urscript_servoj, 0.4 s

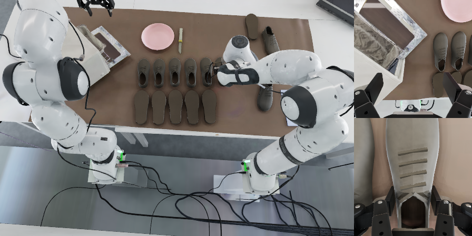R joints 26 4 -3 -140 -7 152 26, 474 -202 18, 13 1 -99, 8 -100 1, 51. L joints -4 2 1 -90 -2 89 1, 555 409 332, -8 -3 -100, 0 -100 3, 88. Camera -180 20 1085, 33 2 -94, 6 -100 0
servoj([0.4569, 0.0627, -0.0536, -2.4400, -0.1141, 2.6446, 0.4521]) # right
rq_move(107) # right
servoj([-0.0674, 0.0395, 0.0089, -1.5658, -0.0401, 1.5475, 0.0120]) # left
rq_move(1) # left

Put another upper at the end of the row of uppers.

servoj([0.4564, 0.0505, -0.0540, -2.4492, -0.1031, 2.6471, 0.4433]) # right
rq_move(0) # right
rq_move(0) # left
